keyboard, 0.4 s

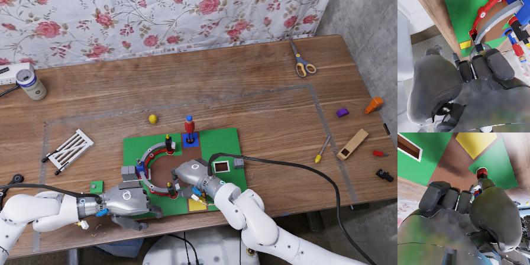R -65 960 293, -21 97 -6, 24 -1 -97, 11, tips -61 -156 222, -63 -180 226, -24 -140 128, -9 -151 127, 10 -155 115. L -138 926 187, 26 96 -8, 76 -16 63, 32, tips -68 152 208, -67 193 209, -31 151 116, -11 156 108, 6 158 101. Camera 1037, 0 89 45, 100 0 0

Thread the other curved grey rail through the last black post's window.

R> a1 f1 s1 e4 x7 index 0 -1 0
